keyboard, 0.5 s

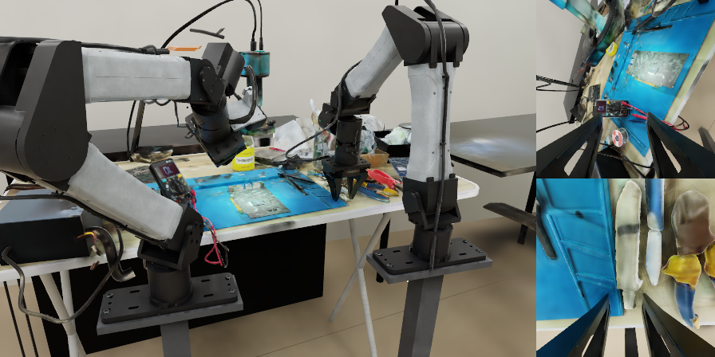R 184 375 903, -2 100 5, 95 0 32, 43. L -101 215 763, -4 63 78, 59 64 -49, 59. Camera 390, 0 34 94, 100 0 0

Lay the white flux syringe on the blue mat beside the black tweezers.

R> r4 x19
